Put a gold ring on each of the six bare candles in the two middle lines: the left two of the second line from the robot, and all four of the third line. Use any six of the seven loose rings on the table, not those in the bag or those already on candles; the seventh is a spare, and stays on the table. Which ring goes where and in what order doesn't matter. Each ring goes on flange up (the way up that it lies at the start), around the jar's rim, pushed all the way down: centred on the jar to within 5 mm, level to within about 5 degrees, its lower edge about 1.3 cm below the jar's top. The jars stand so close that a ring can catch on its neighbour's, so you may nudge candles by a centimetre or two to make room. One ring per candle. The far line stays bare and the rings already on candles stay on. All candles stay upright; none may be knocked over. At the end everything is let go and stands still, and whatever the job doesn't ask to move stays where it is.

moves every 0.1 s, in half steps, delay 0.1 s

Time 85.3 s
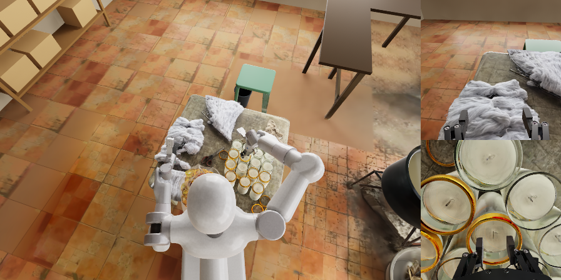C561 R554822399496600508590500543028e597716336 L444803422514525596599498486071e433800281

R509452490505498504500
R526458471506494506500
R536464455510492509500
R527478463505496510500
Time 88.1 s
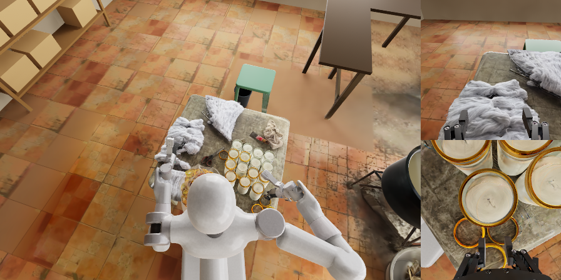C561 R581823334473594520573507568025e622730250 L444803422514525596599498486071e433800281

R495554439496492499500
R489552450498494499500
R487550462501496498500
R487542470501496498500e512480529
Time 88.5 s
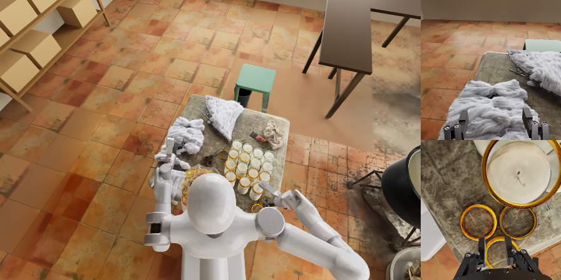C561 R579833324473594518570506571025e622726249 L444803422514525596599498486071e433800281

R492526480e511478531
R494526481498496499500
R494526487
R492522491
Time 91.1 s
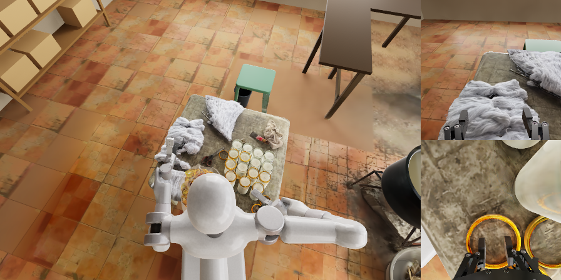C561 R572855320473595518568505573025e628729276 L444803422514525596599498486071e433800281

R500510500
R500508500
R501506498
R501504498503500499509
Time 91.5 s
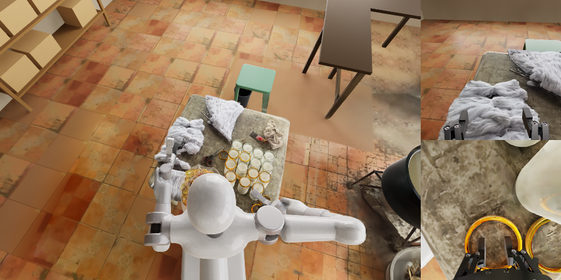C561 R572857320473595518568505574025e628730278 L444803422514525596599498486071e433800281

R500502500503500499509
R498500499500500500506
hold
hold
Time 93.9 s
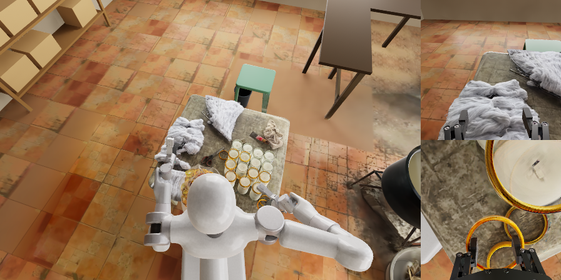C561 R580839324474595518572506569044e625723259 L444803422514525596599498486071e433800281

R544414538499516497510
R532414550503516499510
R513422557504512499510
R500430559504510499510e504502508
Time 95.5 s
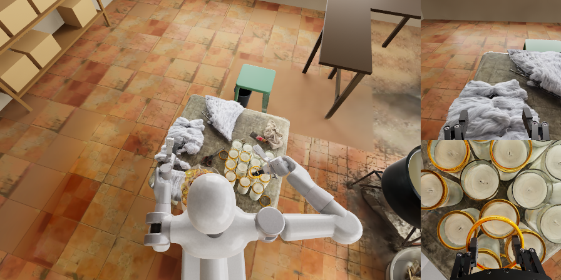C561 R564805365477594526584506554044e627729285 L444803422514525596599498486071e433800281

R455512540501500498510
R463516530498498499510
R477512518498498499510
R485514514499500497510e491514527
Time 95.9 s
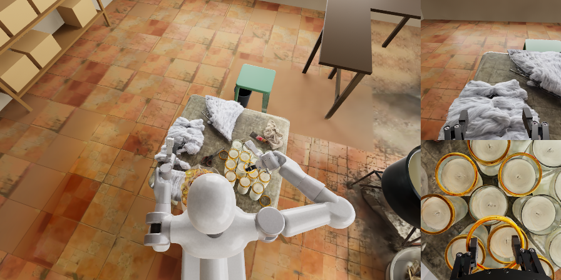C561 R556806372478594526584505554044e625731298 L444803422514525596599498486071e433800281

R485516514499502497510
R484520510498500499510
R489516509500500500510
R491512508500500500510
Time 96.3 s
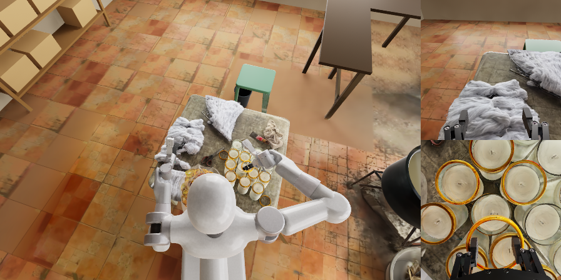C561 R554809375479594526584504554044e623733303 L444803422514525596599498486071e433800281

R494508504498500499510
R496508505498502499510
R496510507500502500510
R493512508500500500510e494488517
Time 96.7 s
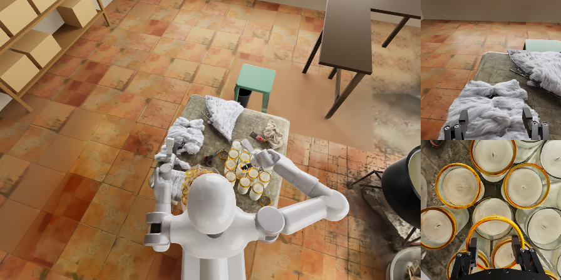C561 R552810376479594525584504553044e622733305 L444803422514525596599498486071e433800281

R496510505498500499510e495486515
R499498508501500498510
R500496506502500501510
R501500503502500501510
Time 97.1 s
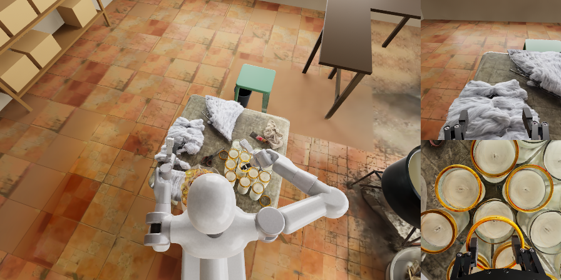C561 R551812377479595525584505554044e622732307 L444803422514525596599498486071e433800281

R501500503500502500510
R500500500500500500510
R499500502500500500510
R502500501500500500510
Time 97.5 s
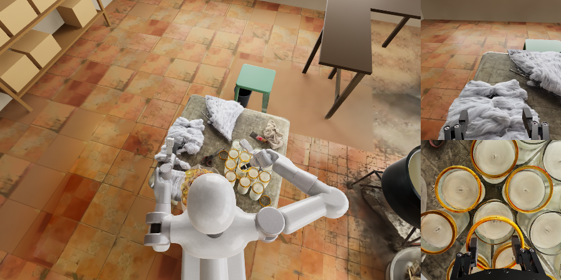C561 R551812377479595525584505554044e622732307 L444803422514525596599498486071e433800281

R502500501500500500510
R502500501500500500510
R500500500500500500510
R499504504502500501510
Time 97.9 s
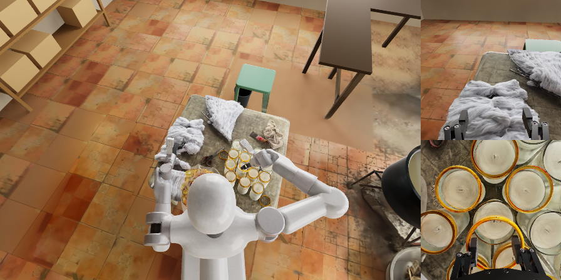C561 R551812377479595525584505554044e622732307 L444803422514525596599498486071e433800281

R496508507502500501510
R492514506502500501510
R492512504502500501510
R493512502499500502510
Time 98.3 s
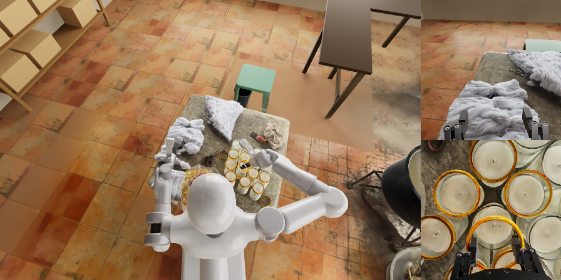C561 R551813378479594527584504553044e621732308 L444803422514525596599498486071e433800281

R494514504501500503510
R492516506501500503510
R494512500500500500510e497492510
R496512501500500500510e497492510
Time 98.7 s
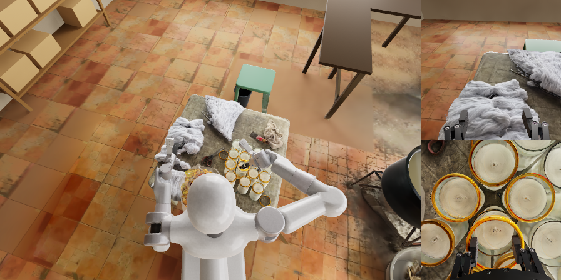C561 R550816379478594527585504553044e621733309 L444803422514525596599498486071e433800281

R496508507502498501510
R494510506502498501510
R496512501500500500510
R497514497500500500510
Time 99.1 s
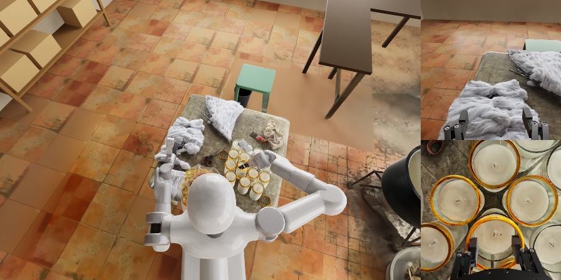C561 R549818380478593528584504554044e620732310 L444803422514525596599498486071e433800281

R498512499500500500510
R499510497499500502510
R498508499499500502510
R501508498500500500510
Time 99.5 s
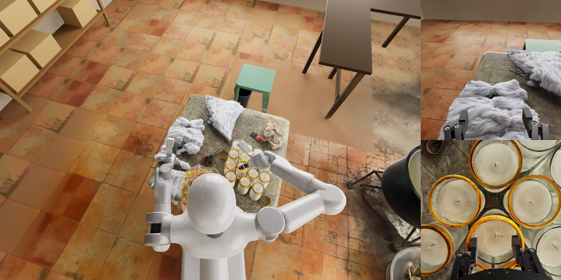C561 R549819380477593528584504553044e620733310 L444803422514525596599498486071e433800281

R499508497500500500510
R497508497500500500510
R498508499498500499510
R498508499500500500510
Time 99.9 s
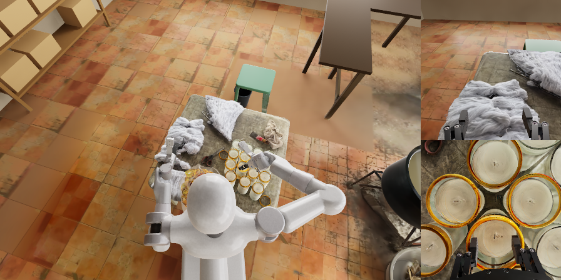C561 R549820380477593528585504553044e620733310 L444803422514525596599498486071e433800281

R499508497500500500510
R499508496500498500510
R499508497500498500510
R497510497497500501510
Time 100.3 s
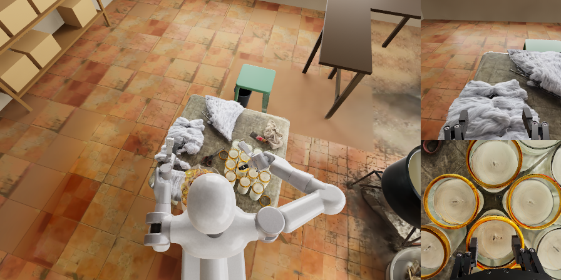C561 R549821380478593529584504554044e620733311 L444803422514525596599498486071e433800281

R499510497498500499510
R500500500500500500510
R500500500500500500510
R500500500500500500510
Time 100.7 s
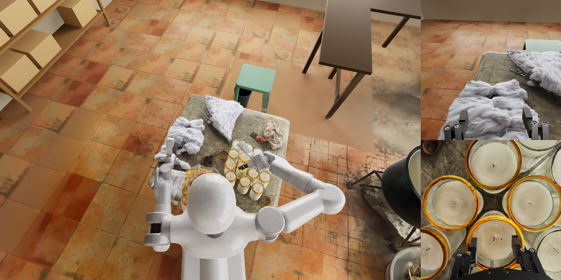C561 R549822381478593529584504553044e620733311 L444803422514525596599498486071e433800281

R500500500500500500510
R500502500500500500510
R500502500500500500487
R500500500500500500487
R500500500500500500490
hold
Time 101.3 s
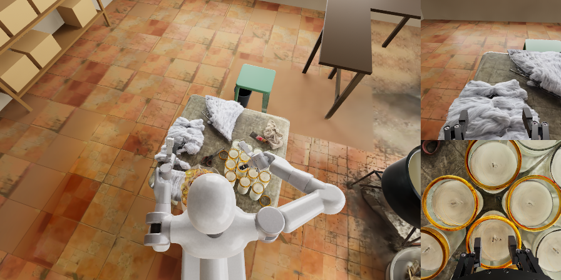C561 R549822381478593529585504553034e620733311 L444803422514525596599498486071e433800281

hold
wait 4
R499486502500500500495
R499472502500500500495
R507456498
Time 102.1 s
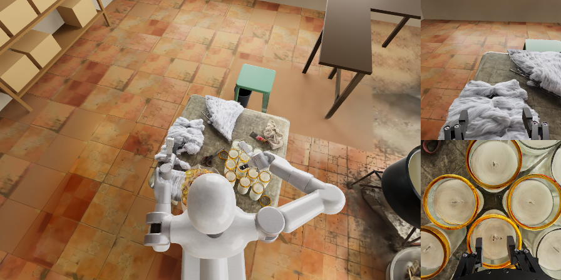C561 R549821381478593528585504553030e620733310 L444803422514525596599498486071e433800281

R515452492
R535458478504498501500
R547468465
R542480469499500502500
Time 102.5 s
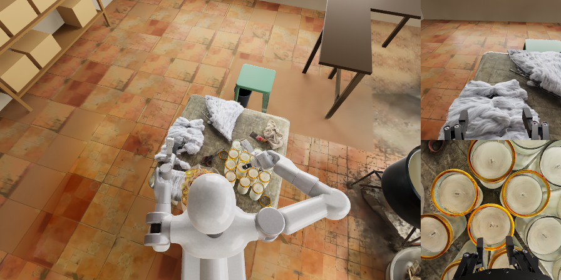C561 R553813377477593529584504555028e623731304 L444803422514525596599498486071e433800281

R540488467
R547490459
R557494449500498500500
R538496466
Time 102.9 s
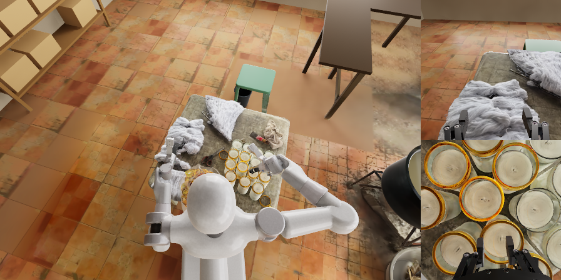C561 R562811369476593528583504556028e627729291 L444803422514525596599498486071e433800281

R535500465
R540502454497500501500
R552506443
R536506461
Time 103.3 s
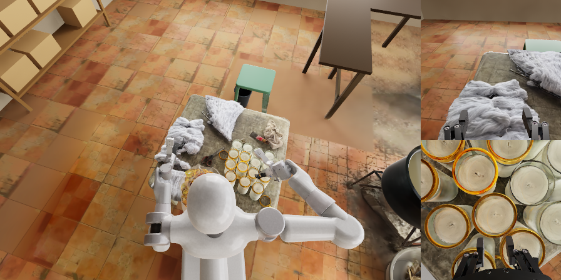C561 R571811361475593528582505557028e628728278 L444803422514525596599498486071e433800281

R532508460498500499500
R536512449
R545516439496500499500
R529512457
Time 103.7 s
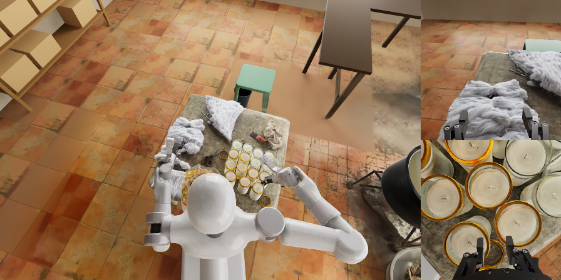C561 R578813353476593527582505557028e627727266 L444803422514525596599498486071e433800281

R526514458496500499500
R530520447
R538526437497500497500e483462450
R525518456e488468473
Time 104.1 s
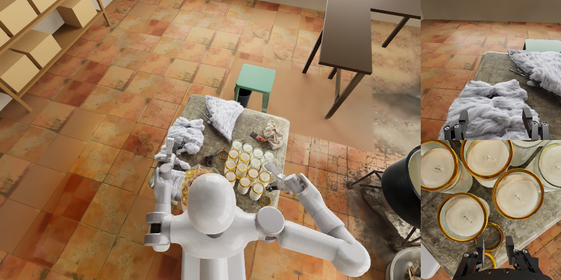C561 R585816344477594526581504558028e624724257 L444803422514525596599498486071e433800281

R523524451494498498500
R524530445
R530536434494498498500
R521524454
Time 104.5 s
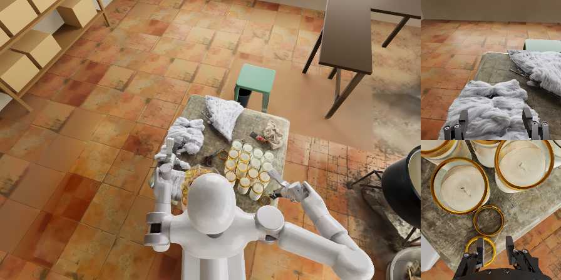C561 R590821334478595524580504559028e622719251 L444803422514525596599498486071e433800281

R518528458
R519536449501498498500
R525544437497498497500e490464497
R516528457e496470507
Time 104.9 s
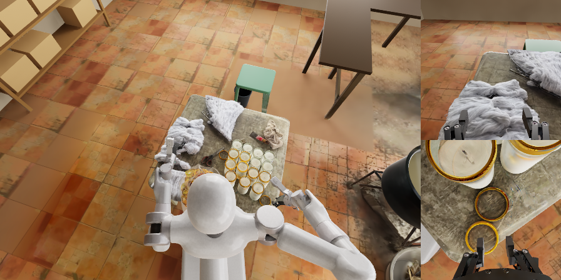C561 R594827325478595523579503561028e620715248 L444803422514525596599498486071e433800281

R511536459497500497500
R507540465
R507542460498498499500
R504526476
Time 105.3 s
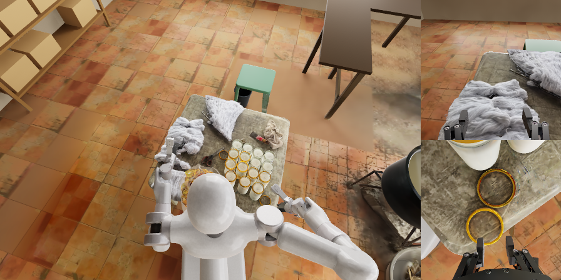C561 R596834317480595522579502561028e620712249 L444803422514525596599498486071e433800281

R501524485e508494526
R499526491e513496532
R498528487
R497522489
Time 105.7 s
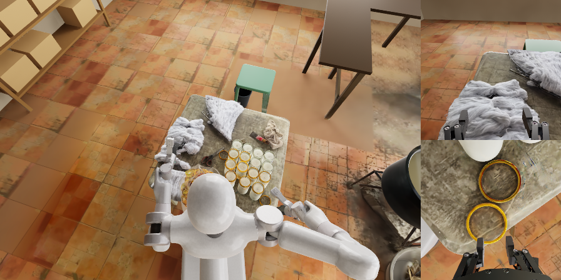C561 R596839315480595522579502562028e621711253 L444803422514525596599498486071e433800281

R498516493
R499510496
R499510497501500498500
R499514497e506498521
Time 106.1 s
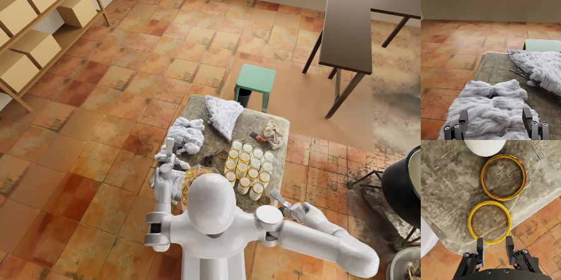C561 R596842314480596522579502562028e622712256 L444803422514525596599498486071e433800281

R497516495e507500523
R498514493
R499506496
hold
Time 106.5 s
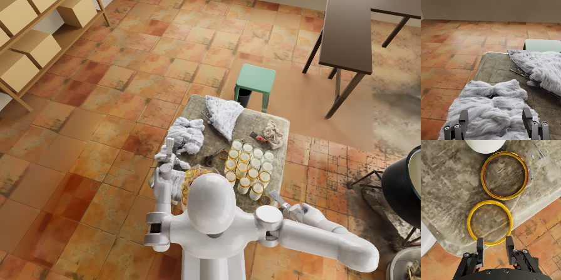C561 R596845313481596522578502562028e623713259 L444803422514525596599498486071e433800281

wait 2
R494512504
R489524509
R484532511
R486532512
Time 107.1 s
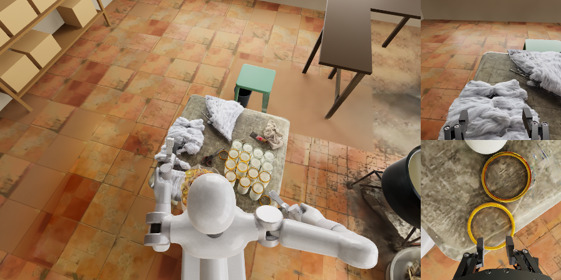C561 R595848314481596522579502562028e624715261 L444803422514525596599498486071e433800281

R489524509
R491520508502500501500
R496518507
R497518503
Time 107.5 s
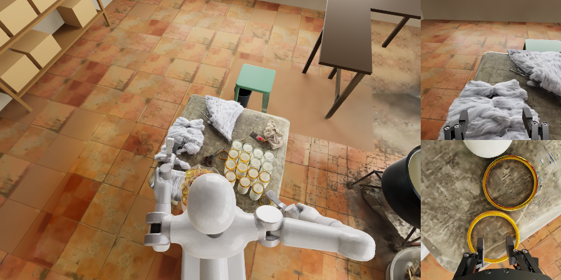C561 R593853315481596522579502562028e626719266 L444803422514525596599498486071e433800281

R497514503
R497514501
R499514502
R500510500
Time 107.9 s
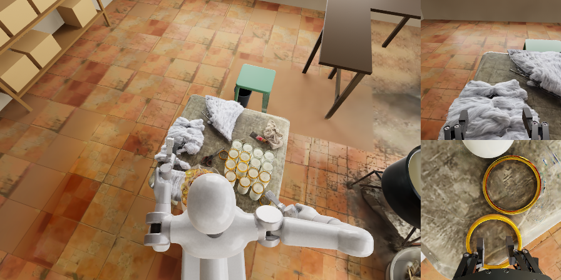C561 R593856315481595523579501562028e627721268 L444803422514525596599498486071e433800281

R500508500
R500506500
R500504500500500500507
R500502500500500500507
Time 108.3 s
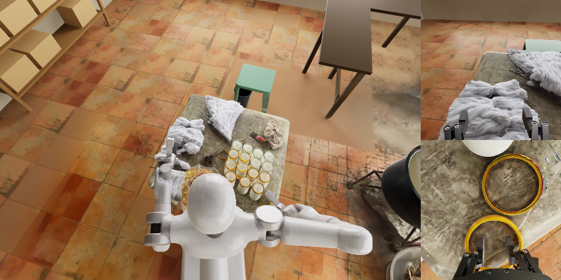C561 R593857315481595523579501562029e627722270 L444803422514525596599498486071e433800281

R500500500500500500505
hold
hold
hold
R500500500500500500521
